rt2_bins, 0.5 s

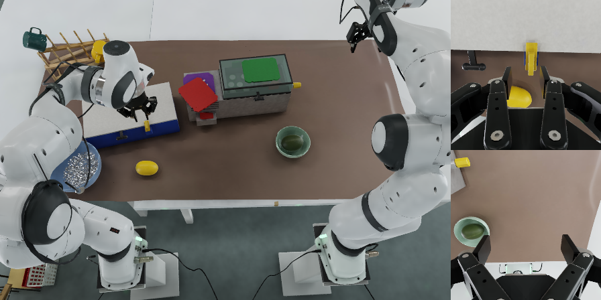R 528 -454 353, -11 -3 -99, -1 -100 3, 87. L 398 315 173, -1 4 -100, 24 -97 -4, 36. Camera -230 27 1163, 44 -1 -90, -2 -100 0

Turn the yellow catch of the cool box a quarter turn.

0 128 128 128 128 128 128 1 128 128 127 127 128 128 150
